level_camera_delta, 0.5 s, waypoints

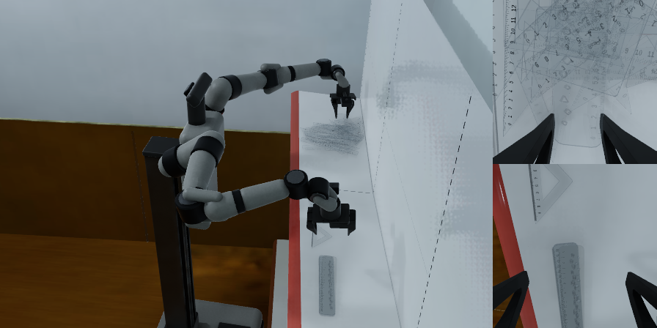R 250 1052 1191, 16 96 22, 98 -12 -17, 89. L 406 1130 2016, 2 98 -18, -100 2 0, 43. Base. Camera 1170, 0 56 83, 100 0 0

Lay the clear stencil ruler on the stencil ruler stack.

R500500501500500500500 L486465472500501503494 B500500500
